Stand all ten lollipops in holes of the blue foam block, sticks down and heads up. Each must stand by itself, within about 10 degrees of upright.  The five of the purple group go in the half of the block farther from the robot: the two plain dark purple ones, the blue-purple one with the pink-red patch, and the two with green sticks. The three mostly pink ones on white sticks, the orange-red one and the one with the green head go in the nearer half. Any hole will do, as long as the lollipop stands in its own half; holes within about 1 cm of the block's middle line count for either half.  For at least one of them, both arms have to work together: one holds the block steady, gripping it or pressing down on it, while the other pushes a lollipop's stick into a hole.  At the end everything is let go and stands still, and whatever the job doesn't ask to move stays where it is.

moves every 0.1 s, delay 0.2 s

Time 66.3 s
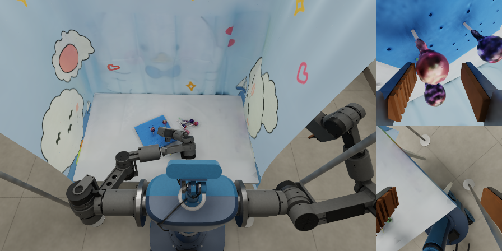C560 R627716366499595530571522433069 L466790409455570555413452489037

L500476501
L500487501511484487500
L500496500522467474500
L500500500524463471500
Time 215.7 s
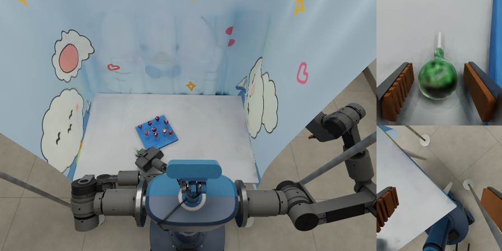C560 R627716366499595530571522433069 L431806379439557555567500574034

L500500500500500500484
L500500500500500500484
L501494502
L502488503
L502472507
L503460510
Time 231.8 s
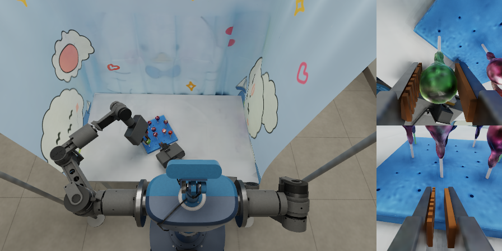C560 R462802392446536576581499558007 L446787387537592486529502596026

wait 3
L499501500
L499502500
L499502500
L498501501
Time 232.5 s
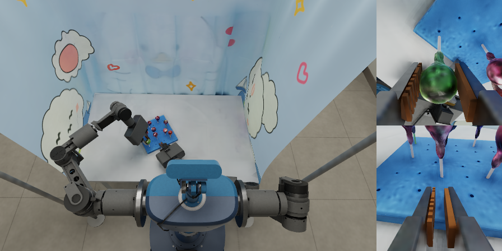C560 R462802392446537576581500558007 L446787387537592486530502596026

L498501501
L498502501
L498502501
L498501501
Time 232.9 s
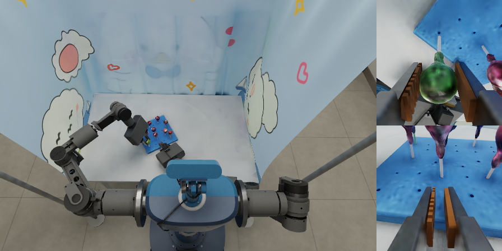C560 R462802392446537576581500558007 L445788387537592486530502595026

L498501501
L498502500
L499502500
L500502500
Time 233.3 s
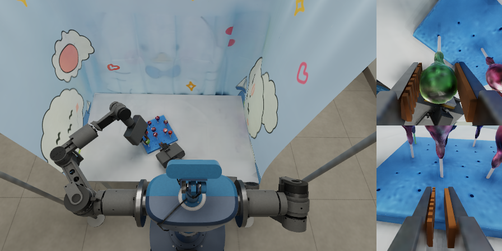C560 R462802392446537576581500558007 L444788388537592486530502595026

L501502499
L501502499
L502502499
L502502500
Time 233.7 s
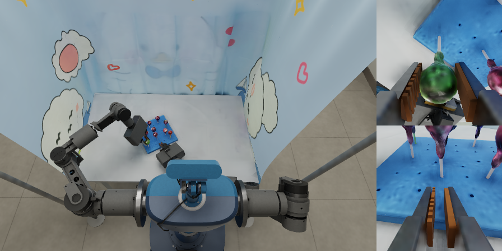C560 R462802392446537576581500558007 L444789387537592486530502595026

L501502500
L501502499
L501502499
L501502500
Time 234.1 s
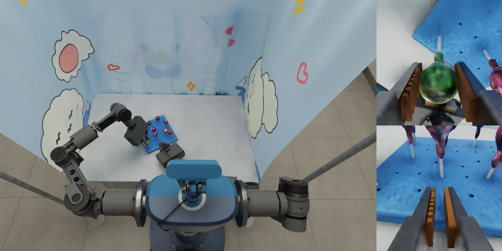C560 R462802392446537576581500558007 L445790387537592486530502595026

L501502499
hold
hold
hold
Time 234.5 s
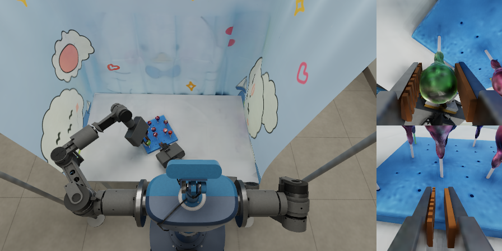C560 R462802392446537576581500558007 L445790387537592486530502595026

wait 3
L500501500
L501502500
L501502500
L500500500
L500500500
hold
hold
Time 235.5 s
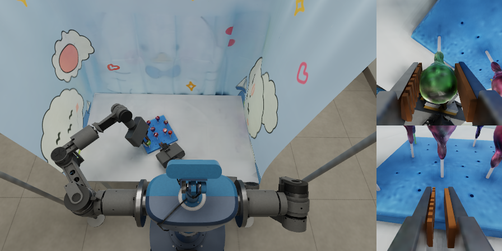C560 R462802392446537576581500558007 L446791387537592486530502595026

hold
hold
hold
hold
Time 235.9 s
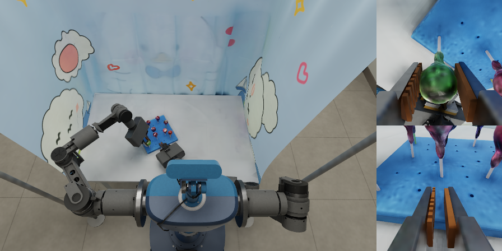C560 R462802392446537576581500558007 L446791387537592486530502595026

hold
L500501501
L500502501
L500502500
L500502500
L500502500
L500503500
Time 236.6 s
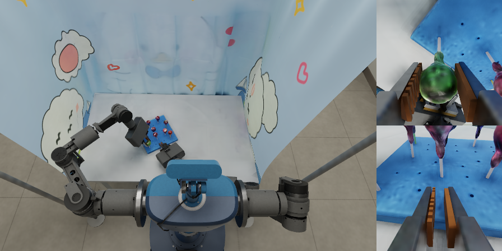C560 R462802392446537576581500558007 L446792387537592486530502595026

L500503500
hold
hold
hold
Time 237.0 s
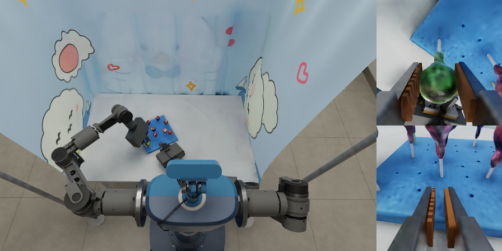C560 R462802392446537576581500558007 L446793387537592486529502596026

hold
L500501500
L500502500
hold
L500502501
L500503500
L500502500
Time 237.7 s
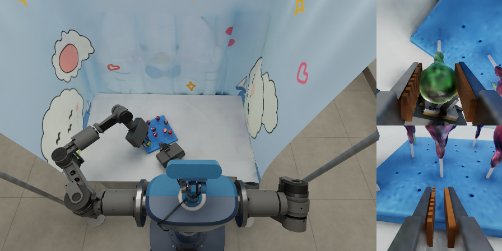C560 R462802392446537576581500558007 L446793387537592486530502596026

L500502500
L500503500
L500500500
L500500500
L500500500
L500499500
L499498500
hold
L500500500500500500514
L500500500500500500512
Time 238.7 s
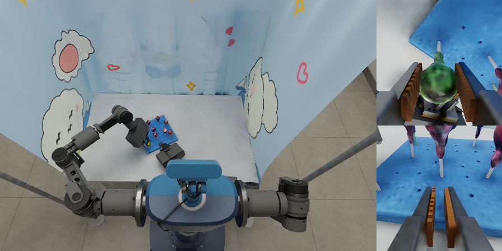C560 R462802392446537576581500558007 L446794387537592486529502596026

hold
hold
hold
hold
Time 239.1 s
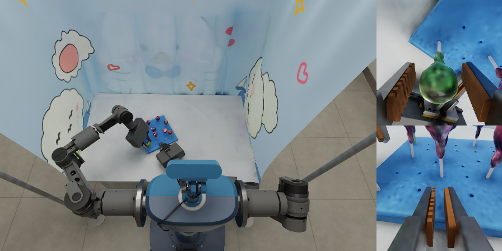C560 R462802392446537576581500558007 L446794387537592486530502596038

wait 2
R500497500 L500494500
R500492500 L500487500
R500492500 L500485500
R500494500 L500487500
R501495501 L500487500
R500495501 L500488500
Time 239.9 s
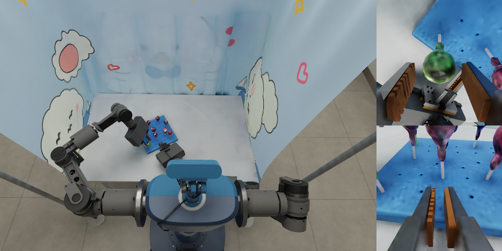C560 R462800391446538575581500558007 L446789387537592486530502595038

R500495500 L500489500
R500495500 L500490500
R500497500 L500493501
R500491500501500500540 L500490500500500500530
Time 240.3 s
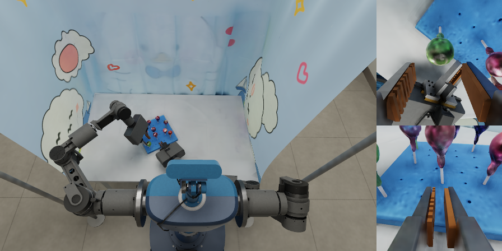C560 R462798391446538575581500558007 L446784387537592486530502595038

R500483500501500500540 L500485500500500500530
R500481500500500500537 L500484500500500500507
R500480501500500500522 L500484500
R500489501500500500505 L501491500
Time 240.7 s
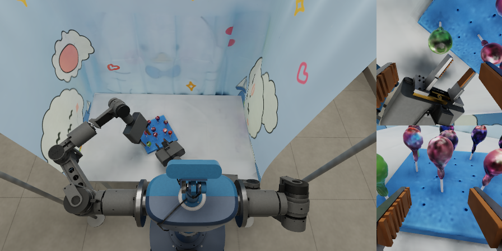C560 R462793391446537576581500558055 L446779387537592486530502595068

R500497500 L501498500
hold
hold
hold
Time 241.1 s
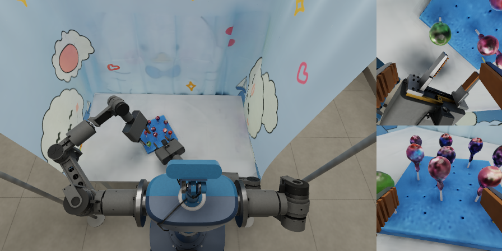C560 R462789391446537576581500558068 L446776387537592486530502595068

L489490510500496503500
L467466527499488509500
L453447534498482513500
L463453523499485510500
L485478508500493504500
L497496501
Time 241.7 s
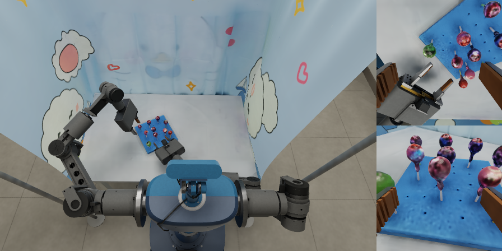C560 R462789391446537576581500558068 L432761397527596490511507599068

hold
hold
hold
hold
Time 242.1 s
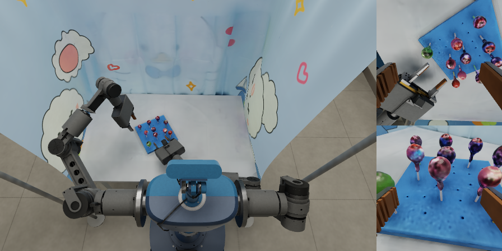C560 R462789391446537576581500558068 L430757398525596491507507599068

hold
hold
hold
hold
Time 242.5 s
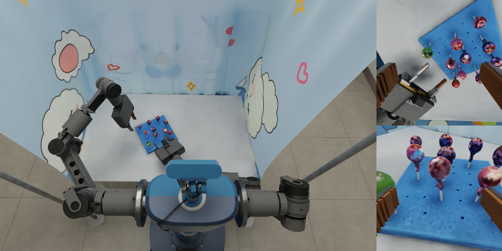C560 R462789391446537576581500558068 L430757398525596491507507599068

hold
hold
hold
hold
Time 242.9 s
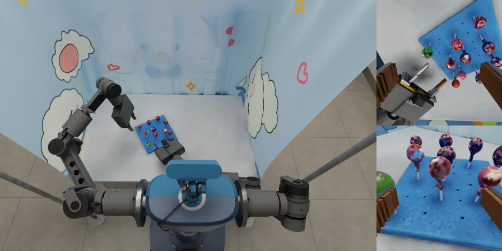C560 R462789391446537576581500558068 L430757398525596491507507599068

hold
hold
hold
hold
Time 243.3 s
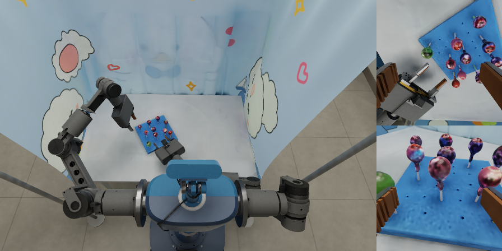C560 R462789391446537576581500558068 L430757398525596491507507599068

done
